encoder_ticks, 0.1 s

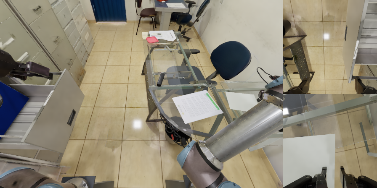R joints 31 -45 71 -116 -90 136, 508 -873 43, 0 1 -100, -24 -97 -1, 28. L joints 71 -127 112 -101 -82 -16, 370 358 430, 47 -1 -88, 1 100 -1, 88. Camera 75 -4 732, 58 -1 -81, -1 -100 1
2406,1532,2861,726,1029,3597,28,2860,606,3318,894,1111,1869,88

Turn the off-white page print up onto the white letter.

2406,1538,2859,721,1029,3597,29,2860,606,3318,894,1111,1869,88
